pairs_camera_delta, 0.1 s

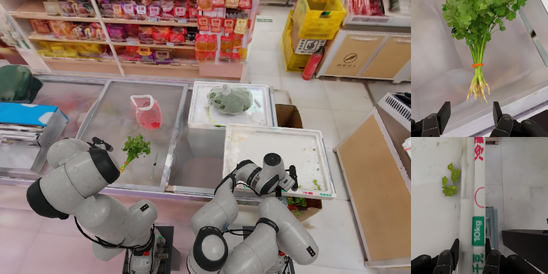R 399 285 1149, 35 55 76, -11 83 -55, 37. L -545 154 1204, 13 34 93, 87 42 -28, 61. Camera 1255, -1 -55 -83

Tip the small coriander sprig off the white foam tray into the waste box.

R: position x=-1 y=-1 z=+1 rotation rx=+0.3 ry=-0.3 rz=+0.0 grip=-37 | L: position x=+0 y=+0 z=+0 rotation rx=+0.0 ry=+0.1 rz=+0.0 grip=+1
